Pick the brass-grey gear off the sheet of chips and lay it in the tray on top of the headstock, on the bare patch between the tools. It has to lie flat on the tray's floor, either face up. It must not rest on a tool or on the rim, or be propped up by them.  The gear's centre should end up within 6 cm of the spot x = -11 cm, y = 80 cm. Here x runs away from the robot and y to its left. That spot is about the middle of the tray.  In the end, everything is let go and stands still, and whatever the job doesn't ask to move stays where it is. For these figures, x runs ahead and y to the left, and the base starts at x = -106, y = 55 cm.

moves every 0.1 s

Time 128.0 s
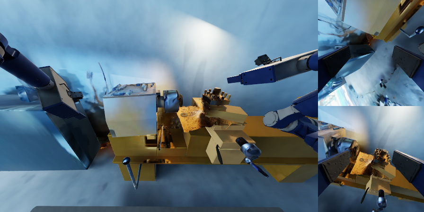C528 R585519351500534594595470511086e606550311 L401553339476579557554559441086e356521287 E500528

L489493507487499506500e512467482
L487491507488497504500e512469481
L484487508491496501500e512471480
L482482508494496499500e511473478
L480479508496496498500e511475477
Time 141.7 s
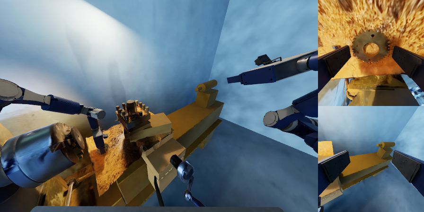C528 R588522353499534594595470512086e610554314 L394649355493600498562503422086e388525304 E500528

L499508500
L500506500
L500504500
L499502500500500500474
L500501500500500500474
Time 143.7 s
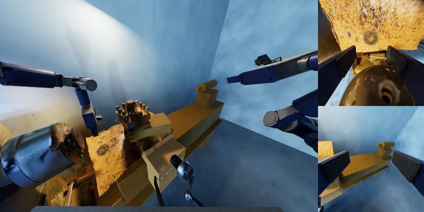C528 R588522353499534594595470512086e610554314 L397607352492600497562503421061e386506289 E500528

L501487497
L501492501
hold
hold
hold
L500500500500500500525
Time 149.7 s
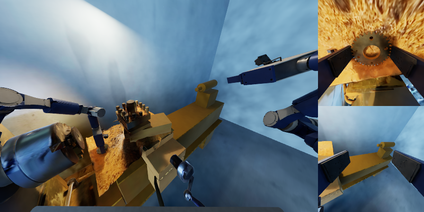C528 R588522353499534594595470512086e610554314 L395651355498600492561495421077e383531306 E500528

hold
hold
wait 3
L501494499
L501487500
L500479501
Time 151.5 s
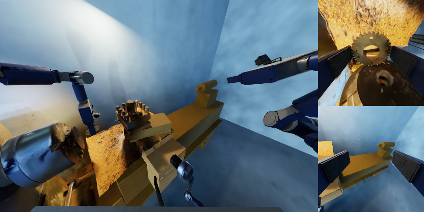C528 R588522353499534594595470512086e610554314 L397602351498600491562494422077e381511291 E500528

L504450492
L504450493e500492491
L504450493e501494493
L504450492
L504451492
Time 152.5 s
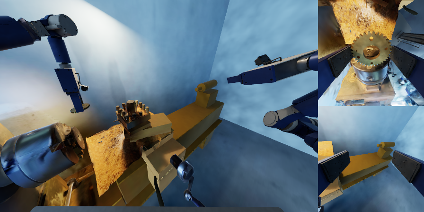C528 R588522353499534594595470512086e610554314 L401558344498600491561494421077e388504286 E500528

hold
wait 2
L492496500501499500490e497499498
L471486498504496503490e491494490
L444473493507493506490e484488478
L420463484508490508490e478484468
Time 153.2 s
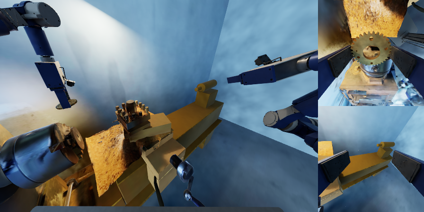C528 R588522353499534594595470512086e610554314 L384550342492600498567504426077e383500279 E500528

L401457469509486509490e472484460
L392458451508484508490e467486451
L389466433505484506490e464492447
L393479418503484504490e462498443
L404497410500486501490e461506443
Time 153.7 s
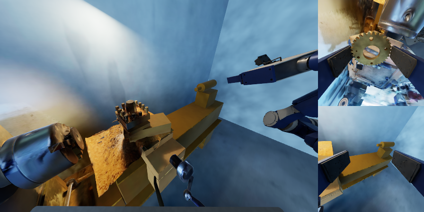C528 R588522353499534594595470512086e609554314 L326534308480598503584519449077e365496254 E500528

L417513408498489498490e463513447
L434526415496492496490e466518454
L450533426495496494490e469522462
L464537439494499493490e474523472
L475534454494500494490e479520479
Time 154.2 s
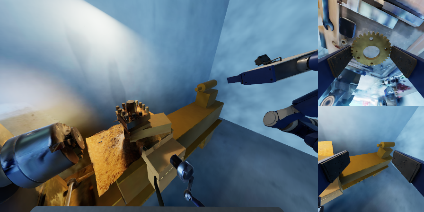C528 R588522353499534594595470512086e610554314 L296549268489599491590506456077e349505232 E500528

L484527469496501495490e485516486
L492516484498501497490e491510493
L497505495e497504497
hold
hold
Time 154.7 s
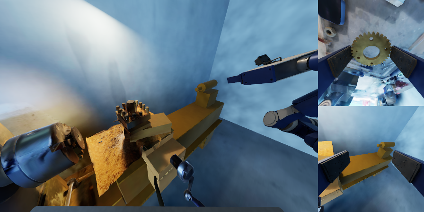C528 R588522353499534594595470512086e610554314 L293555262492599488589501455077e345510229 E500528

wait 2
L500508500e499502495
L500524501e496506485
L503537504e495509479
L506531505e496508483
L503513503e498504493
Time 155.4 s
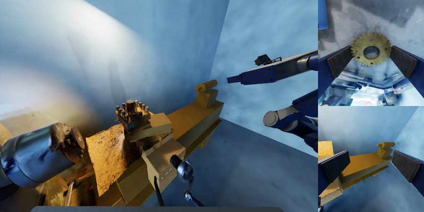C528 R588522353499534594595470512086e610554314 L294568263493599487589501455077e343513222 E500528

L500503501
hold
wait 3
L500502500
L500503500
L500502500
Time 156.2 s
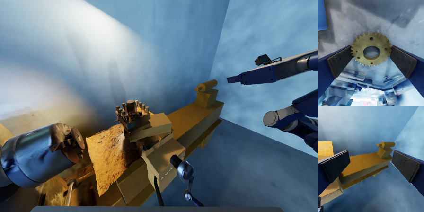C528 R588522353499534594595470512086e610554314 L294568263492599488589501455077e343513222 E500528

L500502500
L500502500
L500500500
L500500500
hold
hold
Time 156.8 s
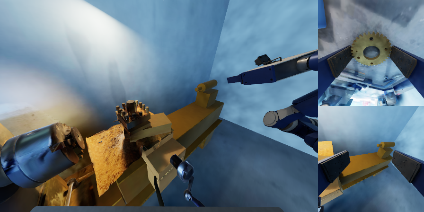C528 R588522353499534594595470512086e610554314 L294568263492599488589502455077e343513221 E500528

L500500500500500500514
L500500500500500500510
L500500500500500500506
hold
hold
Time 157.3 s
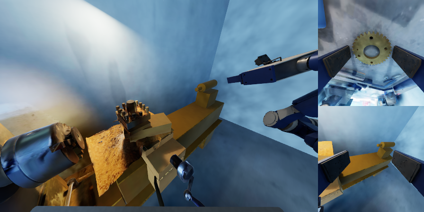C528 R588522353499534594595470512086e610554314 L294568263492599488589502455086e343512222 E500528

hold
L500490500
L500480500
L505470501
L509462502
L512465503
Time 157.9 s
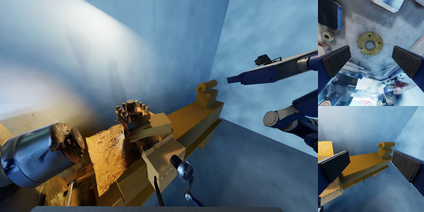C528 R588522353499534594595470512086e610554314 L296555263492599488589502455086e346509227 E500528

L514471504
L508485502
L502497500
hold
hold
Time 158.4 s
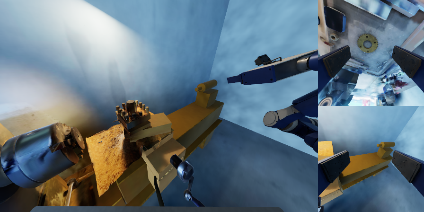C528 R588522353499534594595470512086e610554314 L299548264492599488589502455086e349505230 E500528

hold
hold
hold
hold
hold
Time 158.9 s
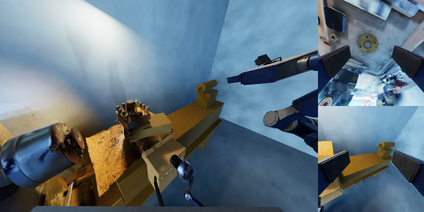C528 R588522353499534594595470512086e610554314 L299549264492599488589502455086e349505230 E500528

hold
hold
hold
hold
hold
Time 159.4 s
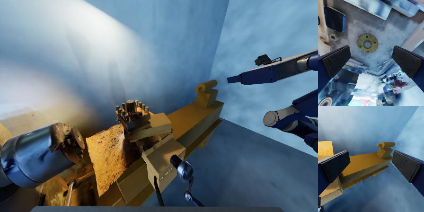C528 R588522353499534594595470512086e610554314 L299549264492599488589502455086e349505230 E500528

done
